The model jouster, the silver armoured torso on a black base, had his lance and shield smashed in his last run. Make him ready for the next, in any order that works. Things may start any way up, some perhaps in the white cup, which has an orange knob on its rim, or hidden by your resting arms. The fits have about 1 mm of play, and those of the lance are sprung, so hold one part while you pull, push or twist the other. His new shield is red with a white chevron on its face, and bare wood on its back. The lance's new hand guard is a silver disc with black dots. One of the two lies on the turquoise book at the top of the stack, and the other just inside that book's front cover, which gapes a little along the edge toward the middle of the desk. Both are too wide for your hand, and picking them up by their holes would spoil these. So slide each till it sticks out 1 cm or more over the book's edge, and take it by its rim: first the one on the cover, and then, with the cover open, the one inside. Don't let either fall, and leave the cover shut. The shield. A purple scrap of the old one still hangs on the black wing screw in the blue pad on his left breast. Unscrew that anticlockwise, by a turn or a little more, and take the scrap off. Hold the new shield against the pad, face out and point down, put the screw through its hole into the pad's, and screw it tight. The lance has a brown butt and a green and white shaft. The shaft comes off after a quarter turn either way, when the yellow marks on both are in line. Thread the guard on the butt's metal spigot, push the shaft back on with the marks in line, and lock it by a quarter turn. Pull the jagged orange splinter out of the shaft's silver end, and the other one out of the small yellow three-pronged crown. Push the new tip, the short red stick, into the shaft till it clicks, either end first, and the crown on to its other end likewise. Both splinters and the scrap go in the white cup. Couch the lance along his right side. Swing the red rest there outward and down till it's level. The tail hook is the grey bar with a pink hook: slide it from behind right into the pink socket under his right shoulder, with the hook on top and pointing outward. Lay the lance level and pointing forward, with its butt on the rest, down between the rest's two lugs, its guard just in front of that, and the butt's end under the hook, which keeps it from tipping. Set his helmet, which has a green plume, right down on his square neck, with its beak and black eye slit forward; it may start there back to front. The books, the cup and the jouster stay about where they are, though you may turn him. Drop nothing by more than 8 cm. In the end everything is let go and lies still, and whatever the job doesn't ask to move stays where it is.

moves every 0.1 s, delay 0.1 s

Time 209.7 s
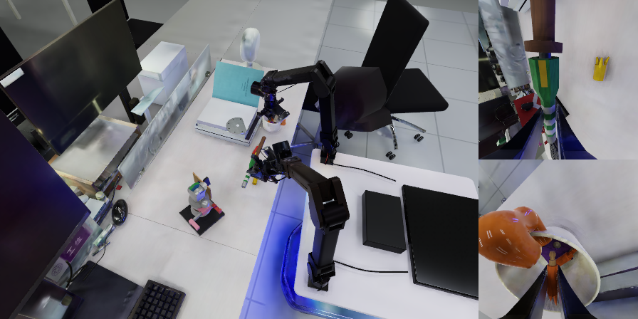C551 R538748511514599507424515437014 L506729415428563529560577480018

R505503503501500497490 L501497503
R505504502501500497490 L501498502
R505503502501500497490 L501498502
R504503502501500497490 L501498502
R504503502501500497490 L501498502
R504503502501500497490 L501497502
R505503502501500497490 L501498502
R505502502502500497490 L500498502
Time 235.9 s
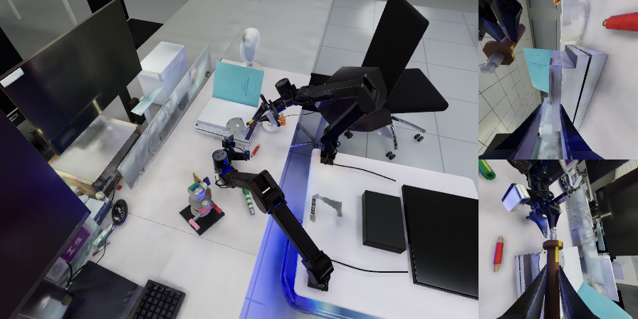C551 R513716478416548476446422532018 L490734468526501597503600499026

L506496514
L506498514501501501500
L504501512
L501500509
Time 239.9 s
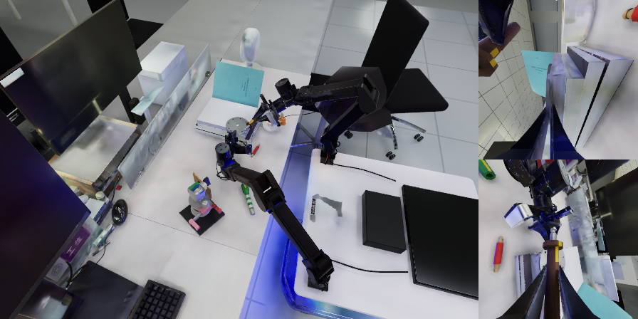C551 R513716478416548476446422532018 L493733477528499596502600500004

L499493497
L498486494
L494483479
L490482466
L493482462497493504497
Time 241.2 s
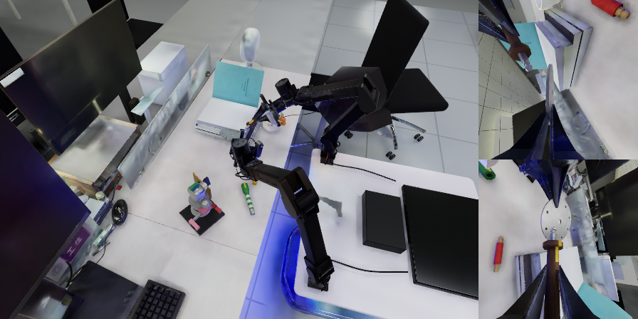C551 R513716478416548476446422532018 L492719452479533592481591463004

L502502476472486519497
R497492494497497498490 L502502476471488519497
R493484489494495497490 L501499476471489520497
R488476479489490494490 L501498477471490520497
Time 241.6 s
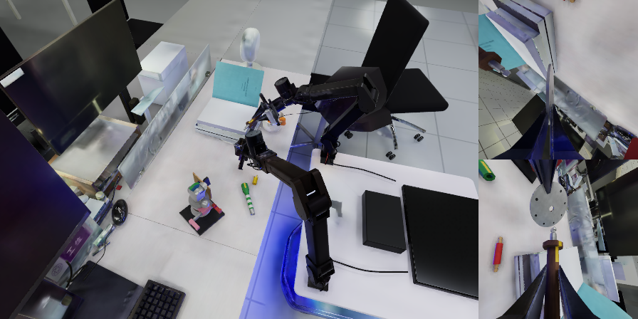C551 R512714478417549474445423533018 L494719444451555568471563428004

R485475472485487491490 L501500476470491520497
R482485465480484486490 L501501476469492519497
R480497460477483483490 L500503476468492519497
R481515459477483481490 L500506477469494518497
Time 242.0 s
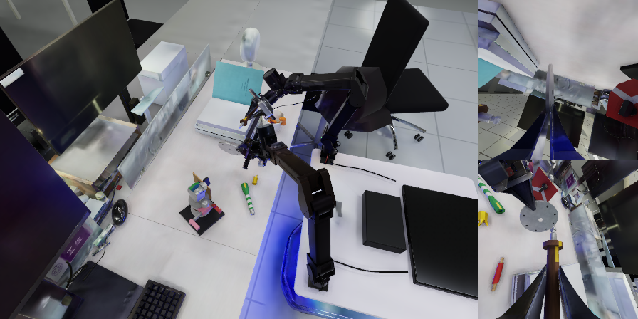C551 R503706469428551453432436536018 L495718436431559542468527409004

R482525461477484482490 L501508477469495517497
R485533467480487484490 L500505481474495515497
R487535471483490487490 L500503484478496513497
R490532477486492490490 L499502488484497510497
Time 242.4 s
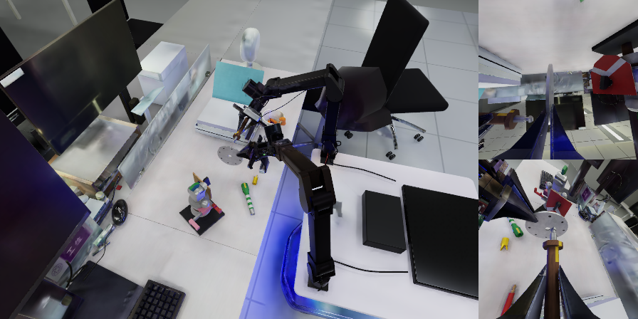C551 R496717457449549429414463535018 L496720430419555520471491405004

R491528482489493493490 L499501490487497507497
R494520486491494495490 L499502493492498504497
R496514489493496497490 L499502495494499502497
R498508491494497498490 L499501496496499502497
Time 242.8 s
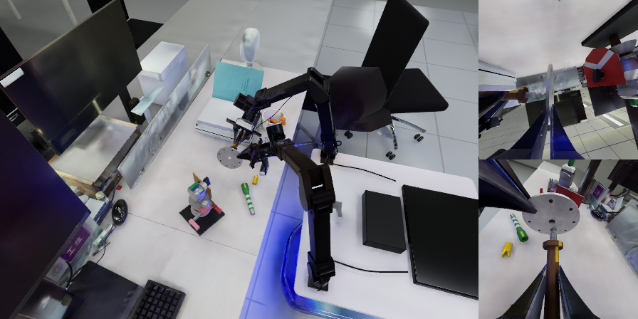C551 R492729451460546421409476533018 L496720428415551513473480406004

R498506492495497498490 L499501496496499502497
R500502494496498499490 L499501496497498502497
R502499495497498500490 L499501496497498502497
R502497496 L499501496497499502497
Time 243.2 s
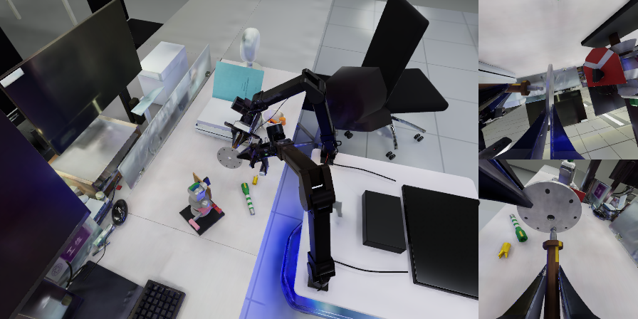C551 R491732450461544419408478532018 L496720428415551513473479406004

R503497496 L499502496496499502497
R503498496 L499502496497499501497
R503498496 L499501496497499501497
R503498496 L499501496497499501497
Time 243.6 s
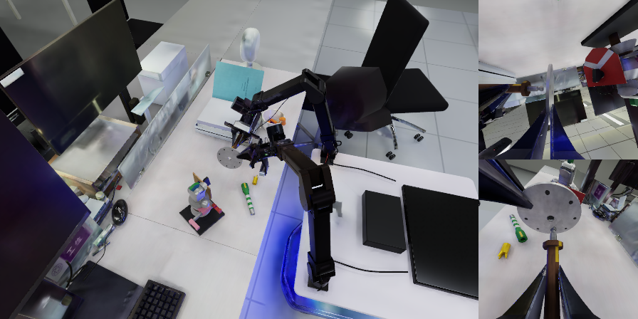C551 R491732450461544419408478532018 L496720428415551513473479406004

R503498497 L499501496497499501497
R503498497 L499501496497499501497
R502498497 L499501496497499501497
R502499497 L499501497497499501497
R502499497 L499501498498499501497
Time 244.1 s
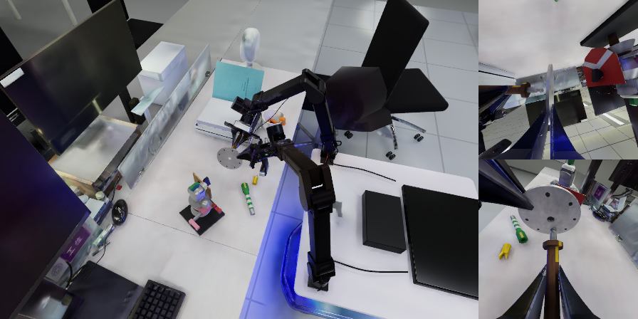C551 R491731450461543418408478532018 L496720428415551512473479406004

R502499498
R502499498
R502499498
R502499497
R502499497
R502499498
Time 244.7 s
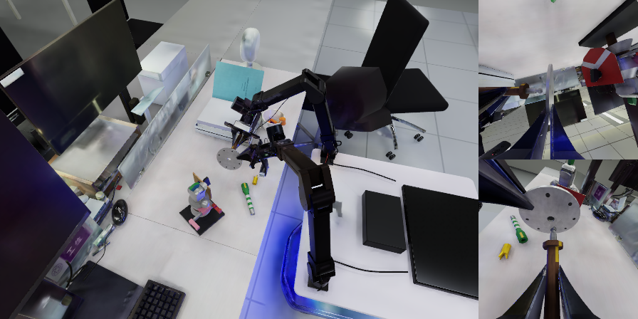C551 R491731450461543418408478532018 L496721427415551511474477406004

R502499498
R502499498
R502499498
R502499498
R502499498
R502500498
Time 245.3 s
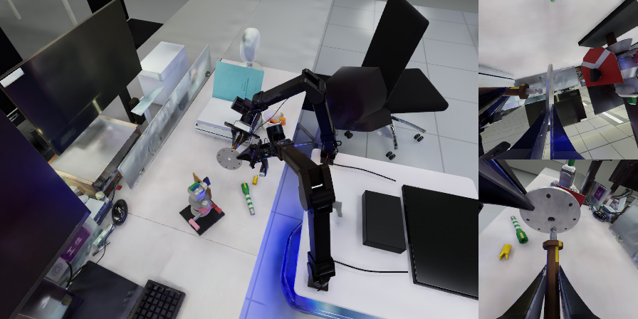C551 R491731449462542418408478532018 L496721427414551511474477406004

R502500498
R502499499 L499501502
R502500499 L498502505
R502500498 L498502505
R502500498 L498502503
R502500498
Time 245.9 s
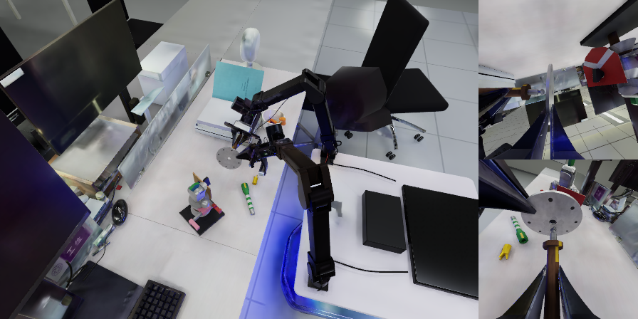C551 R491731449462542418408478532018 L495721429414551511474477406004

R502499499
R502499499 L500500502
R502499498 L501501505
R502499498 L502501505
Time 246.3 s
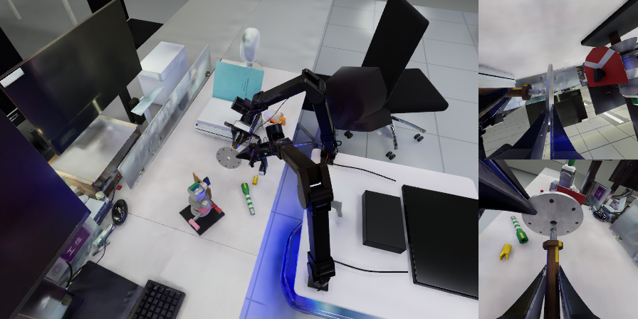C551 R491731449462542418408478532018 L495721430414551511474476406004

R502499499 L502502505
R502499499 L503501503
R502499498 L503500502
R502499498 L502498502
